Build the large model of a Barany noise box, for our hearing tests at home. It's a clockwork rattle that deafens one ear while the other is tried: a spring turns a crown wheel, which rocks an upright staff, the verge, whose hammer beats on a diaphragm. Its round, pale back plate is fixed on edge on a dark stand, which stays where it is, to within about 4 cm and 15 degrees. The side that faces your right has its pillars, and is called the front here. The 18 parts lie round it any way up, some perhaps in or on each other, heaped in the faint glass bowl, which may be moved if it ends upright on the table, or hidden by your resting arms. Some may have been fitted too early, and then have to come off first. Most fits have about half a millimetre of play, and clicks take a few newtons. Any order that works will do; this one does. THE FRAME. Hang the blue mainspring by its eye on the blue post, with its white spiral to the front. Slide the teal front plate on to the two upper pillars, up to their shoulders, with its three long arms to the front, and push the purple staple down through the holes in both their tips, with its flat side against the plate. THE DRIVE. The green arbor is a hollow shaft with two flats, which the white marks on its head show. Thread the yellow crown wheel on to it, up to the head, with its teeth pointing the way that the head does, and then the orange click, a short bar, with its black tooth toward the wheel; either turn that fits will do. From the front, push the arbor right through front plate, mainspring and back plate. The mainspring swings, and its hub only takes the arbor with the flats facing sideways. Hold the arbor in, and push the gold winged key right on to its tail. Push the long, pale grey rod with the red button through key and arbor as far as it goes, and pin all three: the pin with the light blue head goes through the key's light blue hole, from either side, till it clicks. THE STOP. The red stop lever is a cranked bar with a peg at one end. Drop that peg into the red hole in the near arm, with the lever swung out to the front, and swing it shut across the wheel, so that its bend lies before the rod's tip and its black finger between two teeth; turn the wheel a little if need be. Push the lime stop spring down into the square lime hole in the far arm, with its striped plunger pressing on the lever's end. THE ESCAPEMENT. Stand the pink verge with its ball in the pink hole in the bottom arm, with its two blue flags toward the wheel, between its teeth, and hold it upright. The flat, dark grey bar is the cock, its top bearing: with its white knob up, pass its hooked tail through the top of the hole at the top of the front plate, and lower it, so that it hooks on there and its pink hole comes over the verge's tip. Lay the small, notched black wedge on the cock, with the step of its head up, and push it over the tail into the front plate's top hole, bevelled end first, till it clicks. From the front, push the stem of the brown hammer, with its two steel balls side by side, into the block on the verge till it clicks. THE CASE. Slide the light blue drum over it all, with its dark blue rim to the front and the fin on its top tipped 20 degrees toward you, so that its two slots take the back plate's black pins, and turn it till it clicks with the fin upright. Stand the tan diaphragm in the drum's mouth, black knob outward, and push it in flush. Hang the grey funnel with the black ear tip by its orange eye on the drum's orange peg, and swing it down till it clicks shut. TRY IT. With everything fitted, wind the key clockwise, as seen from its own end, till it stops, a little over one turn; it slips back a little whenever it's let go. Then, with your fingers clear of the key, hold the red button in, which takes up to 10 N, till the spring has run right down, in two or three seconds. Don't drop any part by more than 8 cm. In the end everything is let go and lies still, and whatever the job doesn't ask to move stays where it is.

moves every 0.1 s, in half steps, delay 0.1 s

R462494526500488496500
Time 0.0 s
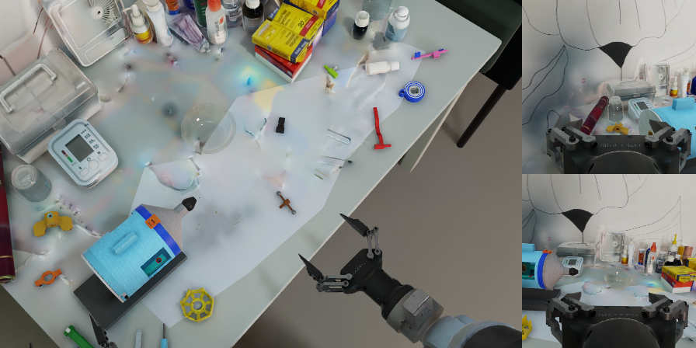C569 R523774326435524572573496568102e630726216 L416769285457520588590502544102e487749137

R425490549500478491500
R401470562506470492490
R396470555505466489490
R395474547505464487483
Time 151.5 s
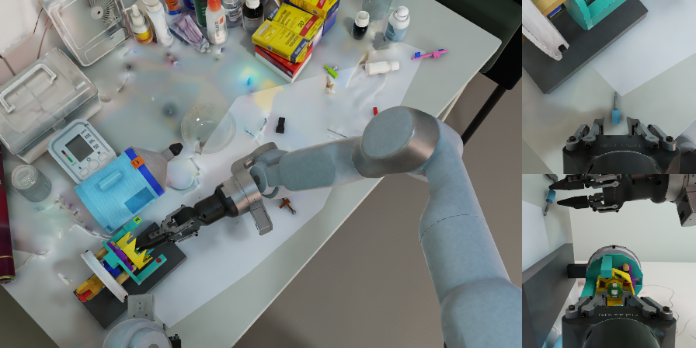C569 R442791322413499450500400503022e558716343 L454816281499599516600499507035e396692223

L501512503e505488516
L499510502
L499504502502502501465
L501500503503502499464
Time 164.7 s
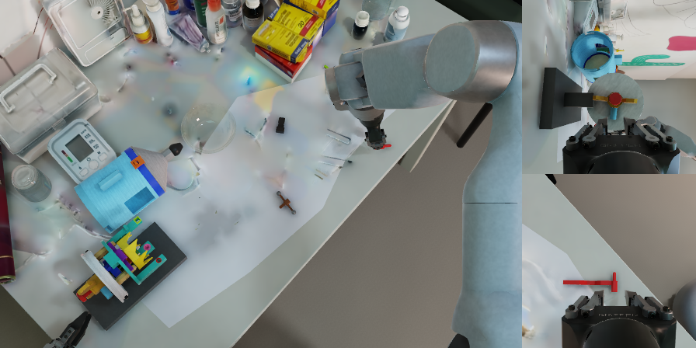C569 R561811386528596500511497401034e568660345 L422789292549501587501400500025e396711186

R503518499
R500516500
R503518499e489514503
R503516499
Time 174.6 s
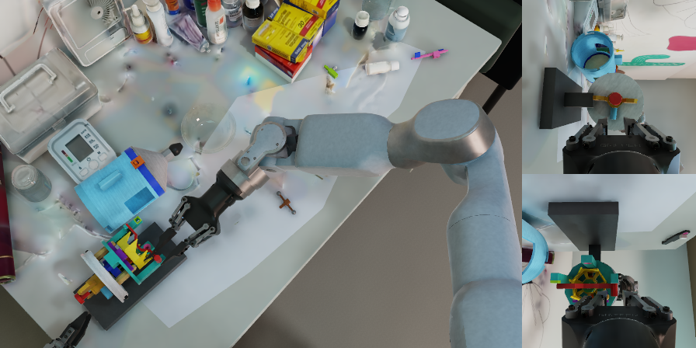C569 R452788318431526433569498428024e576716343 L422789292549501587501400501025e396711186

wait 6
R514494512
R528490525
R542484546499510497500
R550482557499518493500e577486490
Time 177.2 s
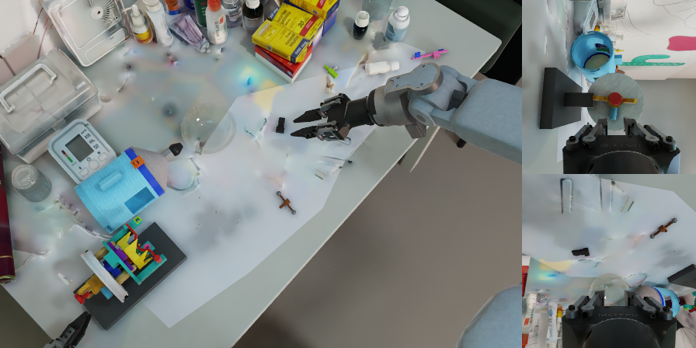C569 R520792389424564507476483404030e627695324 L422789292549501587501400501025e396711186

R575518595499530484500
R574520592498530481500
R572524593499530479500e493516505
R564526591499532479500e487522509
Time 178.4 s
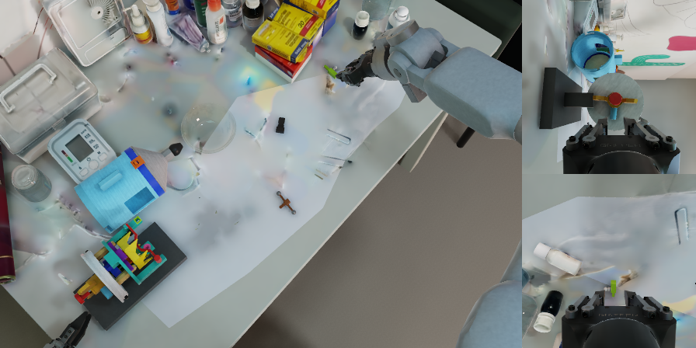C569 R545809427467588535427499432030e615704333 L422789292549501587501400501025e396711186

hold
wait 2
R493516505
R488528510500498500500
R489532508
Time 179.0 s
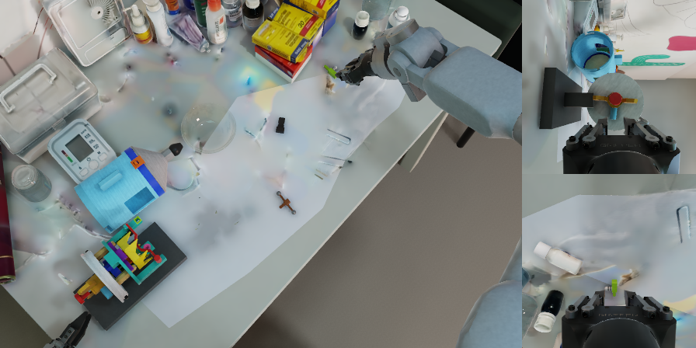C569 R544811428466587535427499431030e613705334 L422789292549501587501400501025e396711186

R497524505
R499520506
R497520505
R498520504
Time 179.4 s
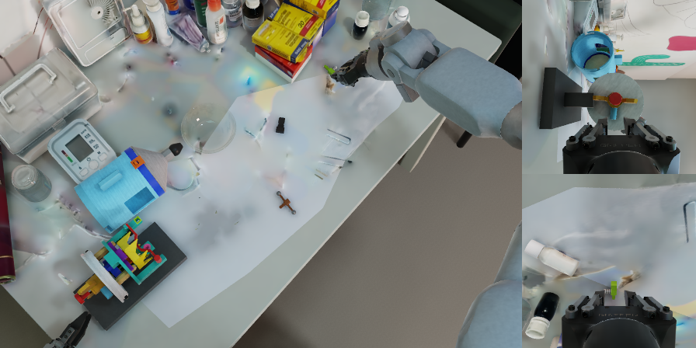C569 R543815429466587535427499431030e610707335 L422789292549501587501400501025e396711186

R496518503
R499512502
R499512502
R498516504e487496509
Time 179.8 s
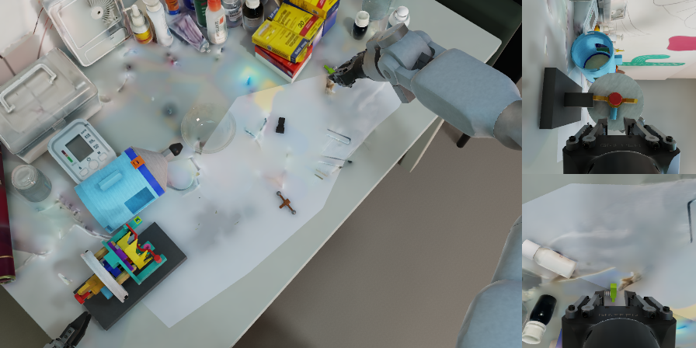C569 R542817430466587535427499431030e608708336 L422789292549501587501400501025e396711186

R496514503e487496509
R501506503500498500470
R501500503500498500470
R504502502500500500480
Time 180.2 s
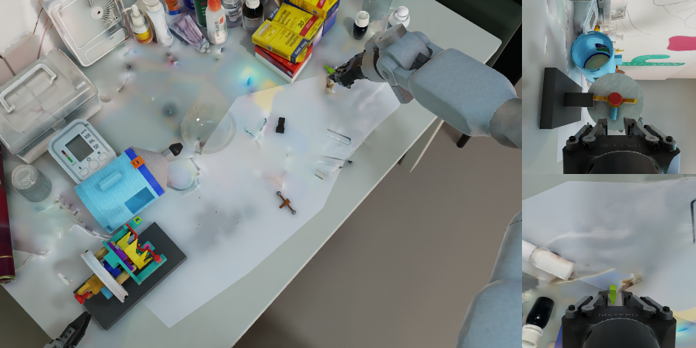C569 R542818430466588534428498431009e607708337 L422789292549501587501400501025e396711186

R500502500500500500492
R501502498500500500492
R500502500500500500492
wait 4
R501494498
R501486498
R500470500
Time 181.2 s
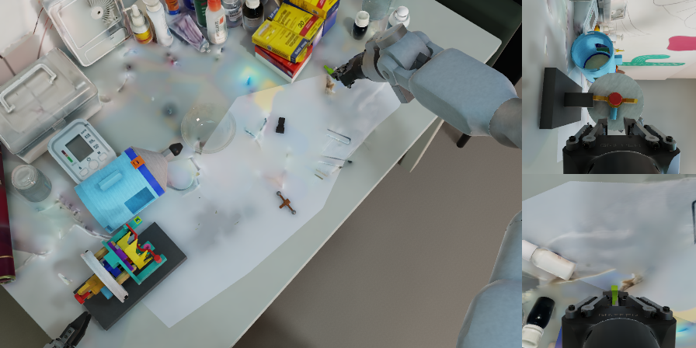C569 R542818430466588534428498431009e607707336 L422789292549501587501400501025e396711186

R501456503
R480452486492516512492
R461454467482532522492
R442460446477538528492
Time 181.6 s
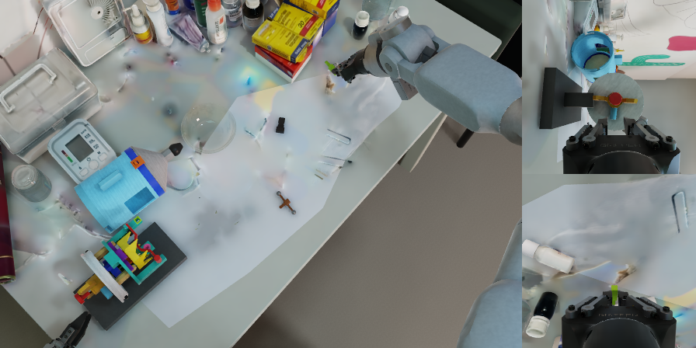C569 R539810427463587532420488441009e611705335 L422789292549501587501400501025e396711186

R438464437475540532492
R434466431472542533492
R432464431472542533492
R427462427475540532492
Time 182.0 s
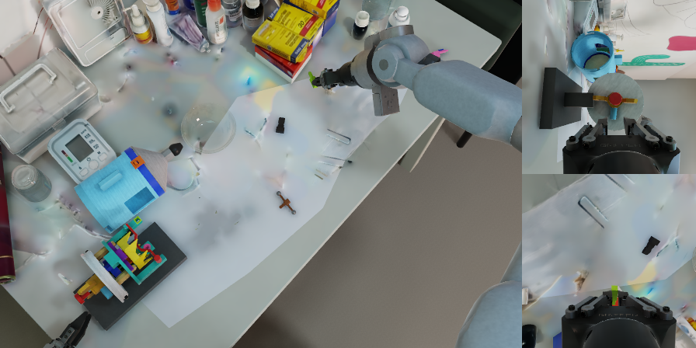C569 R526804414452583529413459474009e616705332 L422789292549501587501400501025e396711186

R428464425475540532492
R425466419472540533492
R424464421472540533492
R420464419472540533492
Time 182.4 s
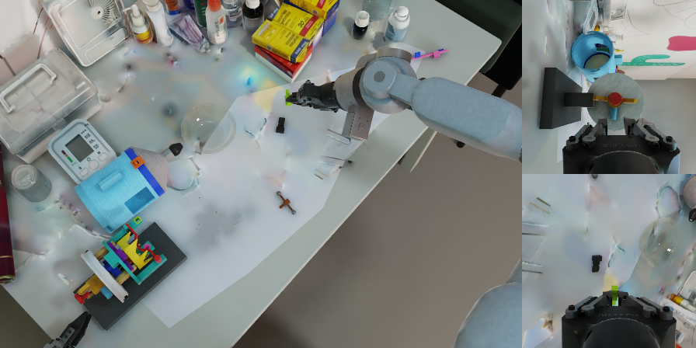C569 R511797399442576530423437511009e620706329 L422789292549501587501400501025e396711186

R421466417472540533492
R420466414472540533492
R419466416472540533492
R414466413471538535492
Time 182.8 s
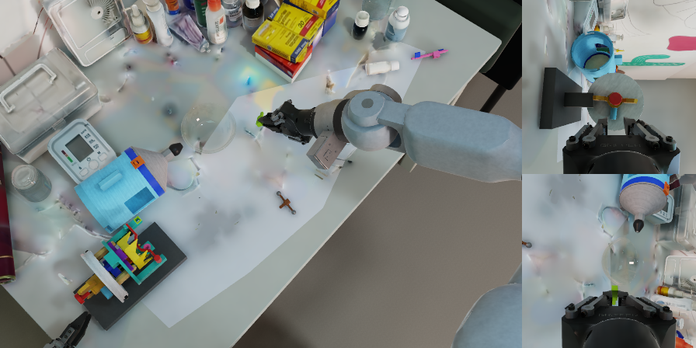C569 R495791383436568535449428547009e620709327 L422789292549501587501400501025e396711186

R414468413471538535492e488554489
R417470417471538535492e480570487
R415470416470538536492
R417472420469538534492
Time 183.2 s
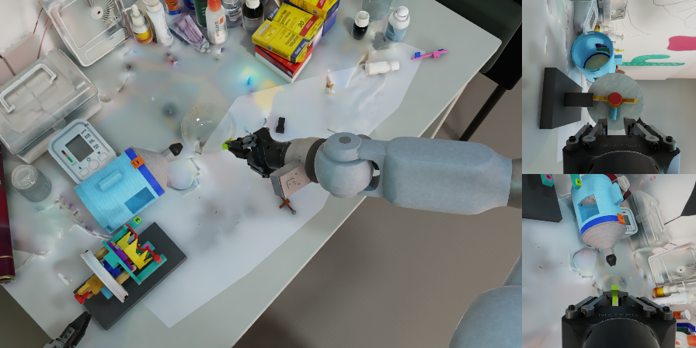C569 R479785368431559542486432572009e616720326 L422789292549501587501400501025e396711186

R417472420469538534492
R419472425469540534492
R421476426469540534492
R423476436472540533492
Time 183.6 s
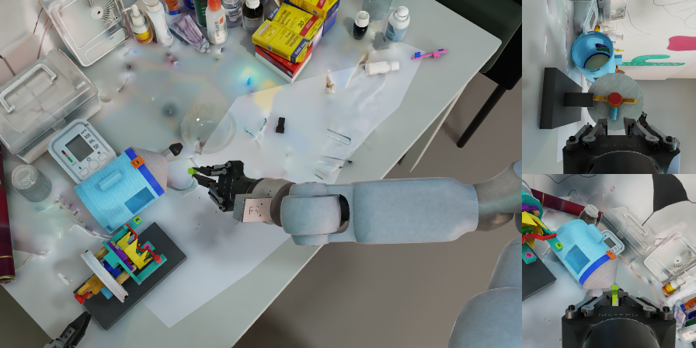C569 R464780355432553551525451584009e604735323 L422789292549501587501400501025e396711186

R421480430469538534492
R428486439467540535492
R431486447467542535492e407586446
R436494454468540533492e406564454
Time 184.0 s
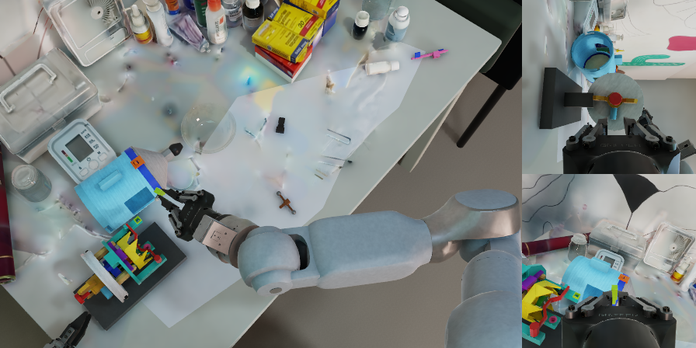C569 R449777342437550559558481579009e587751316 L422789292549501587501400501025e396711186

R438496459471536530492
R459520470483522516492
R478538482494506504492
R495530497e495494509
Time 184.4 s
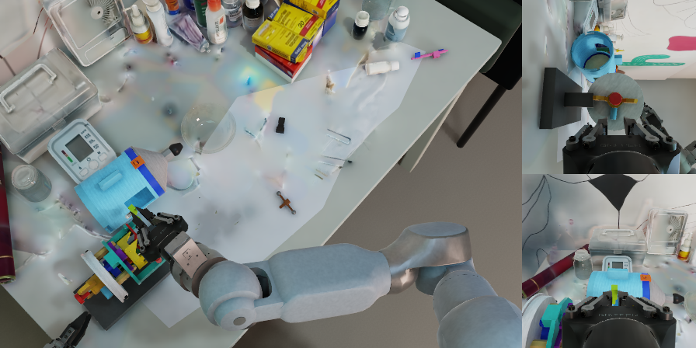C569 R440779336440549563572498570009e574759309 L422789292549501587501400501025e396711186

R498512499e499490515
R500496504
R502496505
R501498503
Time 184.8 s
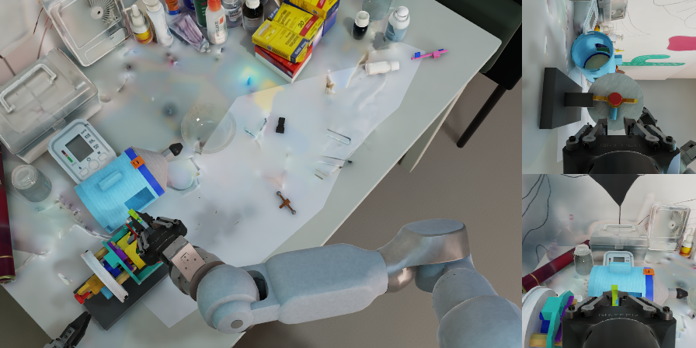C569 R440781336440550563571498570009e574759310 L422789292549501587501400501025e396711186

R501496503
R501496503
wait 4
R501504498
R500510496499502502492
R500512496
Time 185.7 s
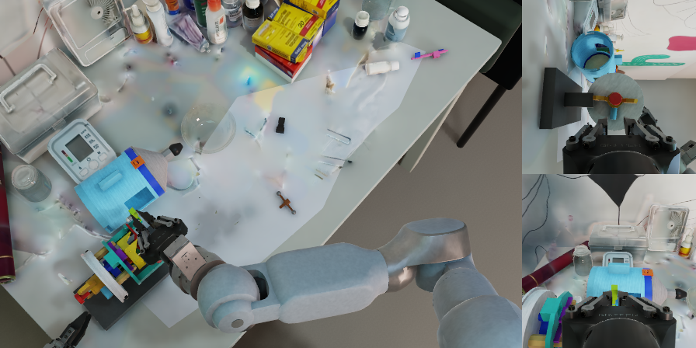C569 R440781336440549563572499569009e574758310 L422789292549501587501400501025e396711186

R501516494
R500512496e498492513
R499512497e499490515
R501510503
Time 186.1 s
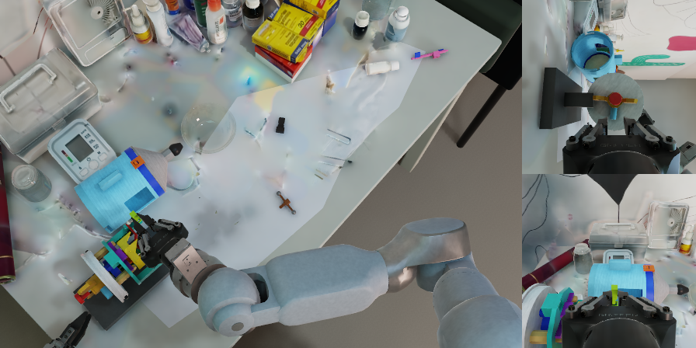C569 R440783335440549563572499569009e574758310 L422789292549501587501400501025e396711186

R502510501
R501508498
R501506498
R501506498
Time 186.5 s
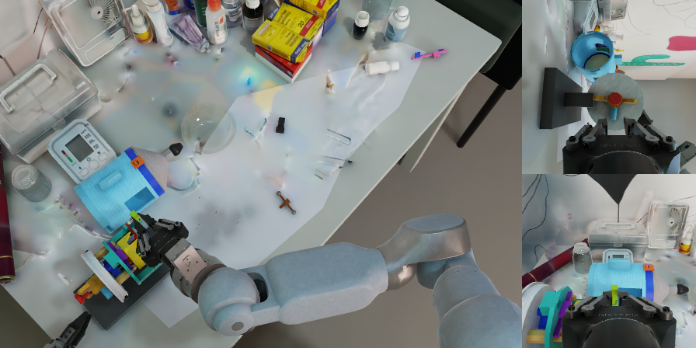C569 R440784336440549563572499569009e574757311 L422789292549501587501400501025e396711186

R501504498
R501504498
R501504498
R500504500
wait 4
R501504498
R501508498
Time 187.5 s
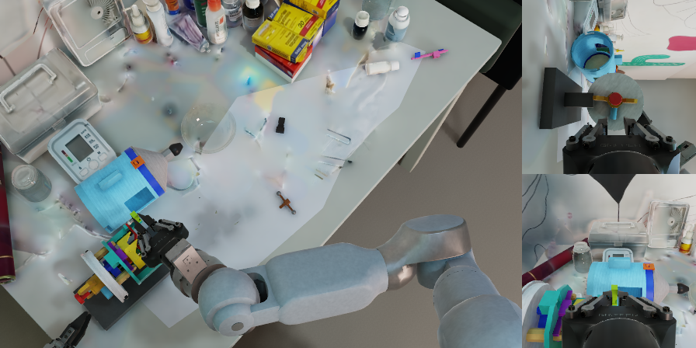C569 R440784336440549563572499569009e574758311 L422789292549501587501400501025e396711186

R501512498
R501510498
R501510498
R501512498499500502492
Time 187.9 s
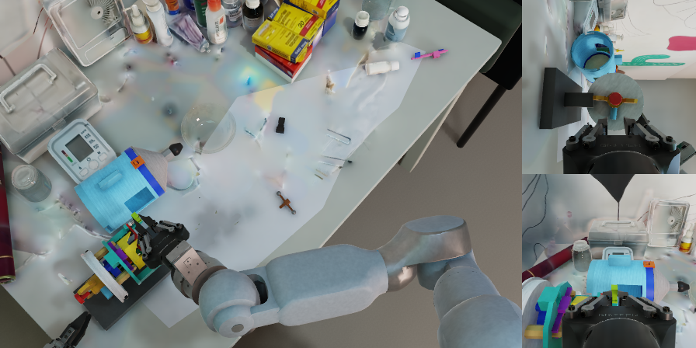C569 R440786336440549563572499569009e575758311 L422789292549501587501400501025e396711186

R501508498
R501504498
R501504498
R501504498
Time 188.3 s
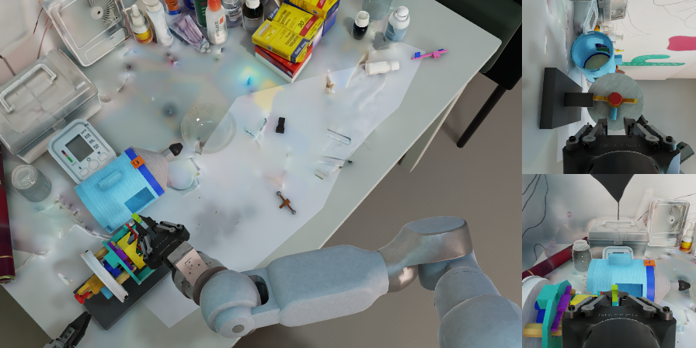C569 R440787336440548563572500569009e575758311 L422789292549501587501400501025e396711186

R501504498
R501504498
R501504498
R501504498
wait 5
R501502498500500500515
R501502498500500500515
R501502498500500500513
R497490505
R497488505
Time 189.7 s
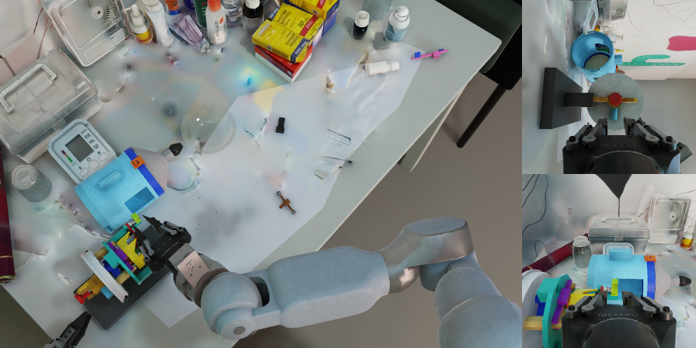C569 R441789335440550563572499569023e575758310 L422789292549501587501400501025e396711186

R498490504
R496492503
R499496502
hold
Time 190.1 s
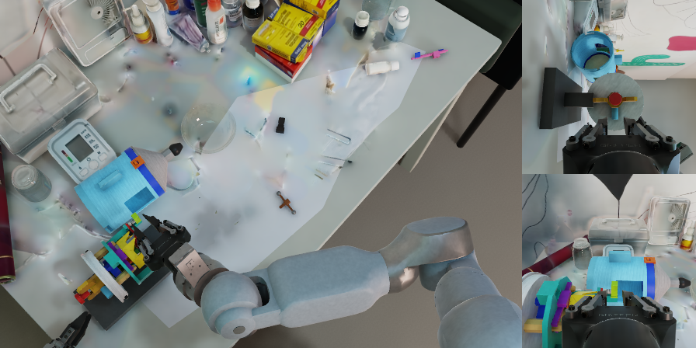C569 R441788335440549563572499569023e575758310 L422789292549501587501400501025e396711187

hold
hold
R510490489 L523498498505522512500
R523480478 L545498496513544522500
R542480479 L541492503517550529500
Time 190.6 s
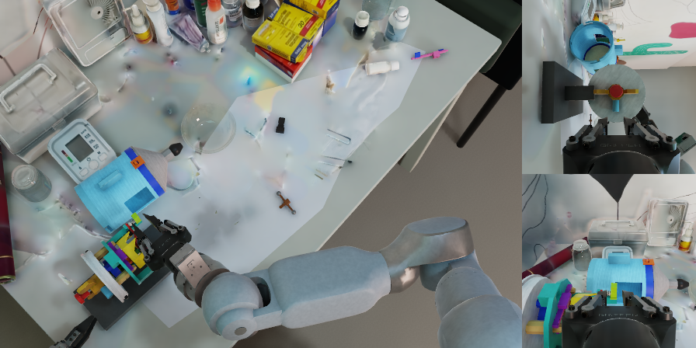C569 R442786334440548564573500569023e577758311 L426789291559502581506400497025e396711189

R557484489500500496500 L538496497515548532500
R576502527501502494500 L531492491516546535500e496488538
R584514556 L536490491516546535500e496482534
R594524575500504496500 L531484496515544537500
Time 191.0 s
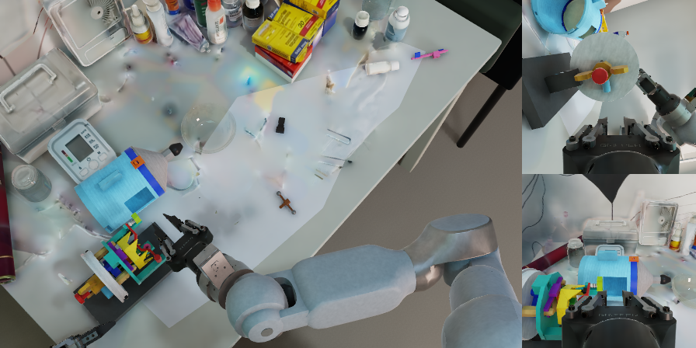C569 R456784338441549564573498569023e589753312 L436789288584514552528406479025e394708200

R595522573501504494500 L534484495517546538500
R592520570500504496500e587456497 L534484490514544539500
R597522570500506496500e586456490 L536486487513544540500
R598524568500508496500 L531482487513544540500
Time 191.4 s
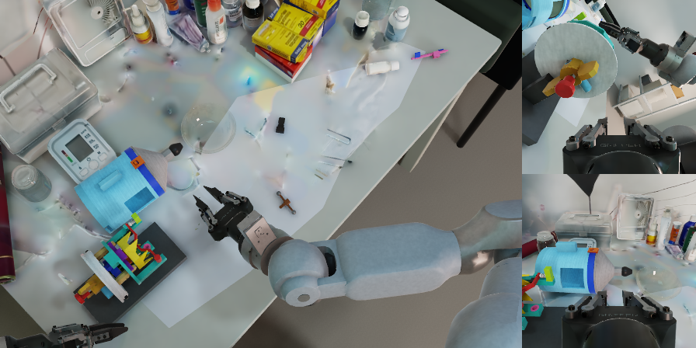C569 R472788351444550565574496567023e605745314 L440787286590533529543418462025e393700205

R598522568500506496500 L532482485513544540500
R598522568502506496500 L530484486513544540496e498446513
R601524570502508496500 L529482488511544539500
R601528565500508496500 L527480491511544539500
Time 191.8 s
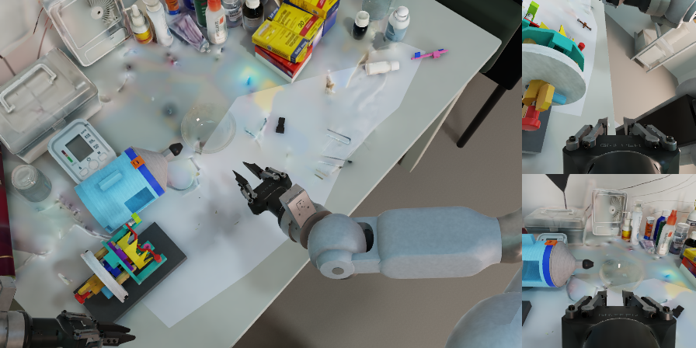C569 R492791366447551568577495563023e621732313 L444785283579561504550439438022e392686209

R602524568501508494500e553448484 L522480491512544542500
R602524568501508494500e547450483 L520484488510546541500
R603524566500510496500 L519484489511546539500
R605524567502510496500 L517486493512548538500
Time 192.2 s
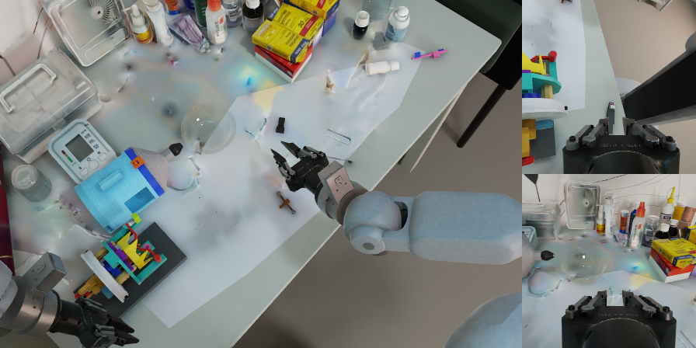C569 R511795379452551571581493559023e630721311 L446782282555583489543460419022e395674216

R604522564502510496500 L513488491510548537500e527432552
R607526564500510496500 L513490493509550536500e533432559
R606524565500512496500 L508490493509550536500
R608522566500512496500 L511494497510552532500
